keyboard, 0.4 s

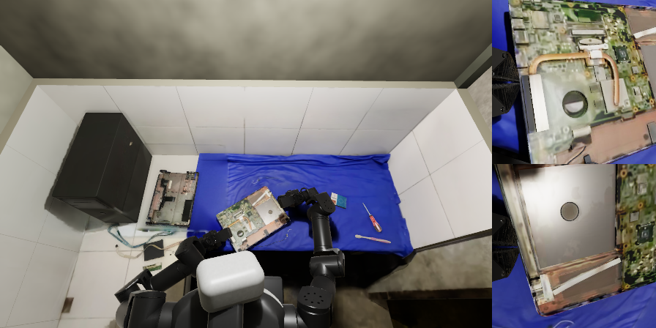R 180 1307 453, -45 87 19, -29 -34 90, 0. L -116 1303 266, 36 86 36, 40 20 -89, 0. Camera 1343, 0 88 47, 100 0 0

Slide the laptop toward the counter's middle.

R> a16 f7 s4 q2 j1 L> a8 f6 s15 q2
